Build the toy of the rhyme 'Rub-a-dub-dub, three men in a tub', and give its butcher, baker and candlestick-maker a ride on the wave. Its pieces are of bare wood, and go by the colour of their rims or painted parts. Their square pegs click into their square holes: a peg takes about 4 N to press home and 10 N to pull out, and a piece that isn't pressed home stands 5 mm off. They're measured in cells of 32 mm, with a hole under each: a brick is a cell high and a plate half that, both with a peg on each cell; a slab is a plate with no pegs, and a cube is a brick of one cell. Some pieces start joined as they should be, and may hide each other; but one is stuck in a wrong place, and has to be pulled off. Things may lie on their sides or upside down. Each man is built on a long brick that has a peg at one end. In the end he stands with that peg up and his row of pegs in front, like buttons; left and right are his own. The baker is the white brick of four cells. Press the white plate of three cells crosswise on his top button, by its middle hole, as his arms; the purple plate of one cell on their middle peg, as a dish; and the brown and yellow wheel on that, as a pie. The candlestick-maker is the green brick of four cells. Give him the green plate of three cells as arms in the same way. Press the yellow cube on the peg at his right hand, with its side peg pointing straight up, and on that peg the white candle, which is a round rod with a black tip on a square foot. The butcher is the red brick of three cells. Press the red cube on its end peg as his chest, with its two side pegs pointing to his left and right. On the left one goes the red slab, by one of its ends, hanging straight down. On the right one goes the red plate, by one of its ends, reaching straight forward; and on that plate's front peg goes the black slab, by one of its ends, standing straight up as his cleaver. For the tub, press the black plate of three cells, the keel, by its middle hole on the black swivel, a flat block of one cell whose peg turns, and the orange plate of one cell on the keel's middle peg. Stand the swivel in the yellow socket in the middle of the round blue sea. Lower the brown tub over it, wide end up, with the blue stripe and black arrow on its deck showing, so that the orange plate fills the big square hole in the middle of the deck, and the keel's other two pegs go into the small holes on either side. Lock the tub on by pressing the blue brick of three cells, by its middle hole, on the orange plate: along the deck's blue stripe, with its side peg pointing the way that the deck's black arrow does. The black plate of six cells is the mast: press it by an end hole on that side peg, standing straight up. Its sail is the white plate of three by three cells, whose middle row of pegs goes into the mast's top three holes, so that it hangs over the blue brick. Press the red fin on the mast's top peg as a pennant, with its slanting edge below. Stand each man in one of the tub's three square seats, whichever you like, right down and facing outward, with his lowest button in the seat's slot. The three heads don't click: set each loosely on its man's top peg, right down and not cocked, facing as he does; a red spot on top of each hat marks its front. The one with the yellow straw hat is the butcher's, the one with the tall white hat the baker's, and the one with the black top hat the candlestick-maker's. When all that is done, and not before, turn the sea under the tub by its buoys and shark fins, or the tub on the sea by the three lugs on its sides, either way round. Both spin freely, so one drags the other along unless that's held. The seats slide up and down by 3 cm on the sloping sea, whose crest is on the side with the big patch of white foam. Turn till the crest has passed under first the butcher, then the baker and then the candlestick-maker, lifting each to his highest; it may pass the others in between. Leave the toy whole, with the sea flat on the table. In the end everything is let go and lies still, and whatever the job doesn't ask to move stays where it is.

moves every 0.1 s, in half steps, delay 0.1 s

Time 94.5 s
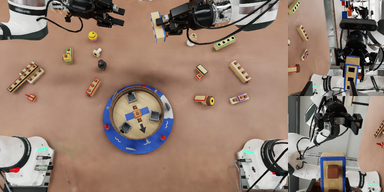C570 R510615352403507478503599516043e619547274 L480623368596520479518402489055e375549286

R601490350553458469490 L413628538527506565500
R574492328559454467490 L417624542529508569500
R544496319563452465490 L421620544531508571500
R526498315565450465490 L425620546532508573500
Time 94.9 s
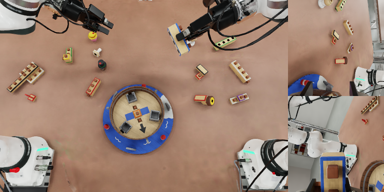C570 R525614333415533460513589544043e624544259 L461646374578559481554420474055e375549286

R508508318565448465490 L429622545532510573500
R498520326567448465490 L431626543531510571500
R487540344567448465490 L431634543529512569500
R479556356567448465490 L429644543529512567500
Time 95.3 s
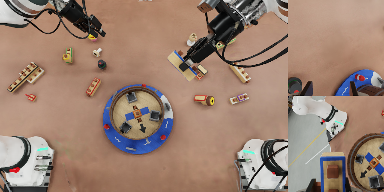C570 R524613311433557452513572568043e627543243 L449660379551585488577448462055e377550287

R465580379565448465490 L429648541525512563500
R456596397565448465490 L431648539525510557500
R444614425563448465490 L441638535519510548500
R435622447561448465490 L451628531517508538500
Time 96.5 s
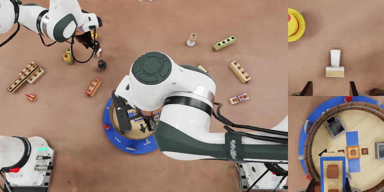C570 R498658286498600497471502596043e608546259 L428699388503600504587499451055e386560302

R472556487504490496490 L516514506
R484542488502492498490 L514516506
R494522490 L512516504
R498510494 L510514504
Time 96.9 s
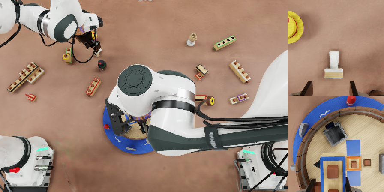C570 R494667285500600498467502594043e602550270 L429699389503600505587500450055e387560302

R500502496 L504508504
R500500496 L500502504
R500500494 L498498502
R500502494 L498496500
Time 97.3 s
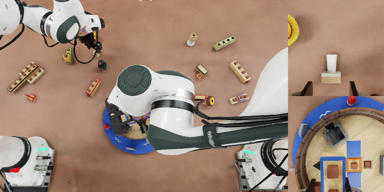C570 R494668285500600498467502594043e602551271 L430701389503600505586500450055e388561303

R502502494 L498496498
L498496498
L498496496
R504500502 L498496496
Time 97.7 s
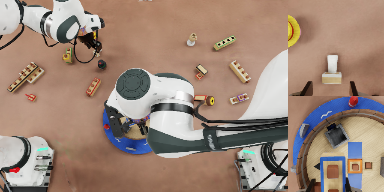C570 R493668284500600499465501594043e601551270 L430701390503600505587500450055e388561303

R504500504 L498496496
R504500502 L498496496
L498496496
L498496496
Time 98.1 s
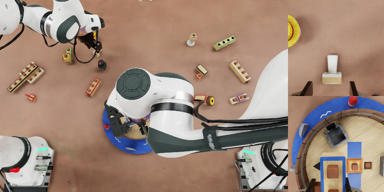C570 R493668285500600499465501594043e601551271 L430701390503600505587500450055e388562303

L498496496
R502506506 L498506498
R500510510 L498516498
R494522522 L500536498
R491534532 L500556500
R483546536 L500566502
R479552534 L502568504
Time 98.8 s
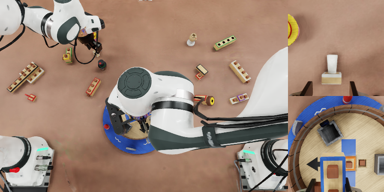C570 R494670289500600502465499594043e601551272 L430703389503600505586500450055e388562304

R478542522 L502552506
R474536519 L502540508
R472528517 L504528510
R472524517 L504524512
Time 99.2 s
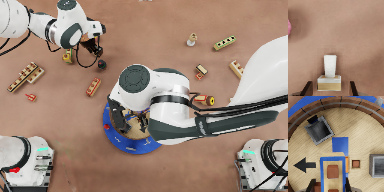C570 R493676293500600501465499594043e598554276 L430710388503600504586500449055e390565307

R476520510 L504520512
R480520504 L504518512
R482522500 L504518512
R484524498 L504516512
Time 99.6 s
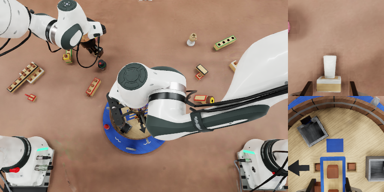C570 R492678295500600501465499594043e597555279 L430710388503600505586500449055e390566308

R484522498 L504516512
R484522498 L502512508
R486524498 L502508506
R486518498
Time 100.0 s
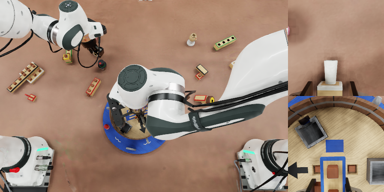C570 R492680295500600501465499594043e596556280 L430712390503600505586500450055e390567309

R486514498 L502496498
R486510498 L502494498
R486508498 L500494496
R486506498 L500496496
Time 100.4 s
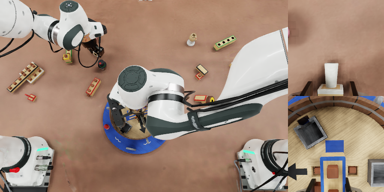C570 R492682295500600501465500594043e595557281 L430713390503600505587500450055e391568310

R488506498 L500496494
R490506500 L500496496
R496504500 L498496496
L498496496
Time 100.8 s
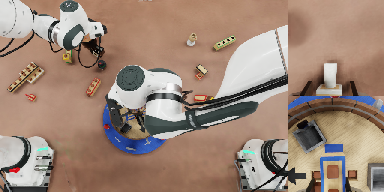C570 R490683295500600499465501594043e594558282 L431713390503600505586500450055e391568310

L498496496
R504496500 L498496496
R506496500 L498496496
R506496500 L498496496
R506496500 L498496496
R504496500 L498496496
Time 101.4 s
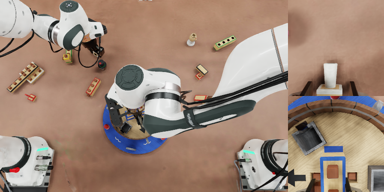C570 R490683295500600499466501594043e594559283 L430713390503600505587500450055e390568310

R504496502 L498496496
R504496502 L498498494
R504496502 L498498494
R502496500 L498500494
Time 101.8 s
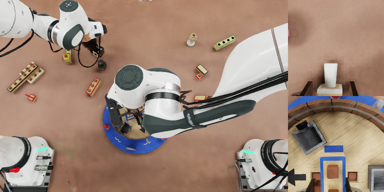C570 R490683295500600499465501594043e594559283 L430712390503600505586500450055e390568309

R502496500
R502496500
R502496500
hold
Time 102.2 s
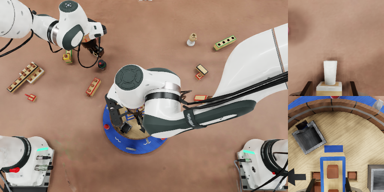C570 R490683295500600499465501594043e594559283 L430712390503600505586500450055e390567309

hold
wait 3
R502508498502500500490
R504512498
R504514498
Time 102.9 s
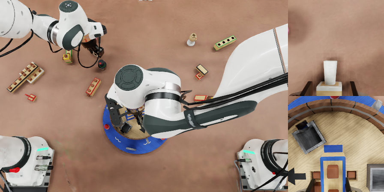C570 R490682295500600500466501594043e594558282 L430712389503600505586500450055e390567309

R502516500
R500514502
R498514502
R498514502
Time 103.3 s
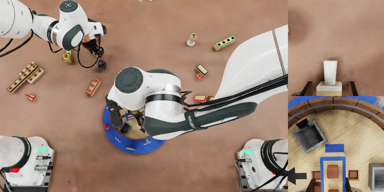C570 R490683295501600500466500594043e594558282 L430712389503600505586500450055e390567309

R498514502
R498514502
R496514502
R494512500
R494512500
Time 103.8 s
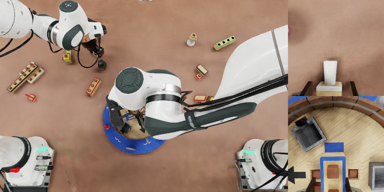C570 R491684295501600501466500594043e594558282 L430712389503600505586500450055e390567309

R494510498
R494508498
R494508498
R494506498
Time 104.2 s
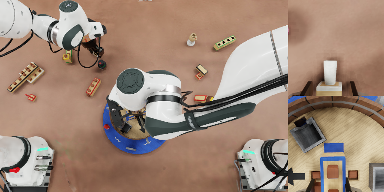C570 R491685295501600501465500594043e593559282 L430712389503600505586500450055e390567309

R496506500
R496506500
R496504500
R496504500
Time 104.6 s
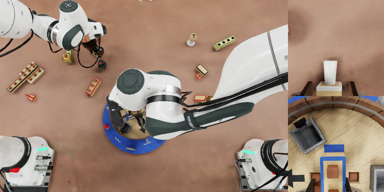C570 R490686295500600500465500594043e593559283 L430712389503600505586500450055e390567309

R498506500
R500510500
R500508500
R502508500
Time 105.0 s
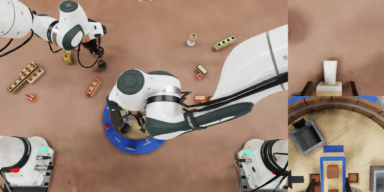C570 R490686295500600501465500594043e593559283 L430712389503600505586500450055e390567309

R502504500
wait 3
R502506498
R504510498
R504516496
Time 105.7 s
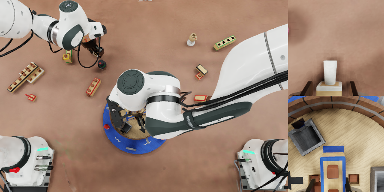C570 R490687295500600500465500594043e593560284 L430712389503600505586500450055e390567309

R506520496498500498490
R506520496
R508522496
R508526494
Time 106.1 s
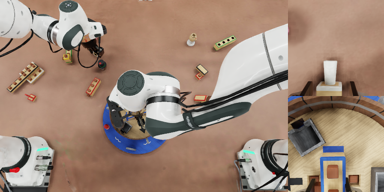C570 R490688295500600500465500594043e592560284 L430712390503600505586500450055e390567309

R508524494
R508520494
R508518494
R508518494
R508518494
R508518494
R508518494
R508518494
R508518494
R508518494
R508518494
R508518494
R508518494
R506514496 L500500502500500498460
